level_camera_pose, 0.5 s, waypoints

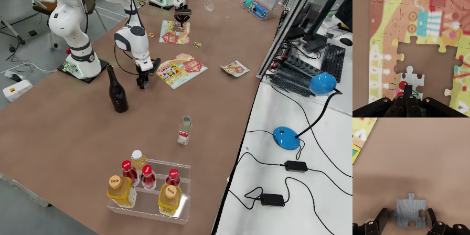R -146 864 838, 0 100 1, -29 1 -96, 67. L 97 858 1514, 2 100 1, -100 2 -5, 0. Camera 873, 5 82 56, 100 -6 0
R463716459500600501471501404067 L524715629502600501400502495000

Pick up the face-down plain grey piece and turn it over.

R463716459500600501471501404063 L524717629500600500400500495000
